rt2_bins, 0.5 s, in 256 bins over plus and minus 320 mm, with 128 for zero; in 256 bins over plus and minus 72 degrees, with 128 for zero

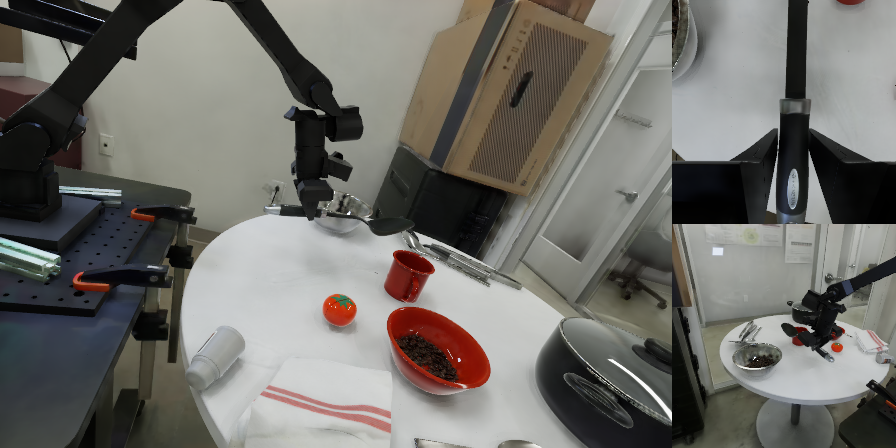R 434 116 107, 26 0 -97, -1 -100 0, 23. Camera 273 -514 359, 31 87 -37, 93 -21 29

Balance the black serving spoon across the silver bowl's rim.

0 143 158 129 128 127 153 255
